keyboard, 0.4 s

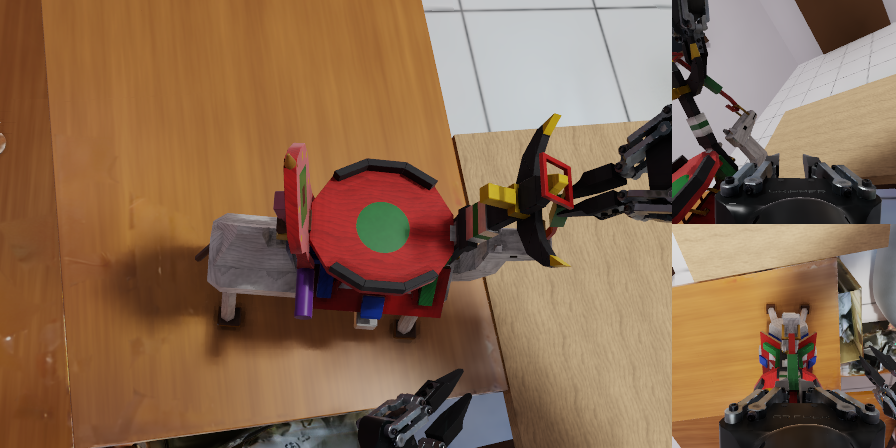R 276 559 236, -49 87 2, -3 0 -100, 12. L 211 680 101, 69 32 66, 43 55 -72, 26. Camera 872, 13 93 35, 99 -14 0

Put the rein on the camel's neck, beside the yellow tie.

R> d1 x12
